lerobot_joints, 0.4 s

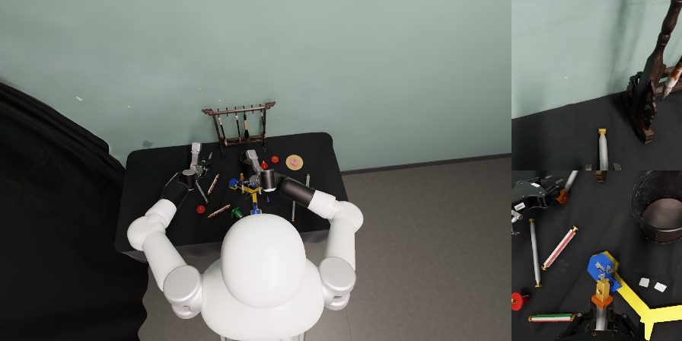R joints 65 23 -75 -86 125 33 -48, 499 64 120, 36 47 -81, 26 -88 -40, 12. L joints -69 37 97 -53 -91 12 4, 676 272 46, 75 -17 -63, -22 -98 0, 27. Camera 0 -2 1267, 44 0 -90, -5 -100 -2
{"right_j1.pos": 65.1, "right_j2.pos": 23.5, "right_j3.pos": -74.9, "right_j4.pos": -85.5, "right_j5.pos": 124.8, "right_j6.pos": 32.7, "right_j7.pos": -48.1, "right_grip.pos": 17, "left_j1.pos": -68.6, "left_j2.pos": 36.8, "left_j3.pos": 97.2, "left_j4.pos": -52.8, "left_j5.pos": -91.4, "left_j6.pos": 11.6, "left_j7.pos": 4.0, "left_grip.pos": 39}

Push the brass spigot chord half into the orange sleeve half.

{"right_j1.pos": 65.1, "right_j2.pos": 23.5, "right_j3.pos": -74.9, "right_j4.pos": -85.5, "right_j5.pos": 124.8, "right_j6.pos": 32.7, "right_j7.pos": -48.1, "right_grip.pos": 0, "left_j1.pos": -67.0, "left_j2.pos": 28.6, "left_j3.pos": 97.5, "left_j4.pos": -39.4, "left_j5.pos": -90.9, "left_j6.pos": 10.7, "left_j7.pos": -1.4, "left_grip.pos": 40}
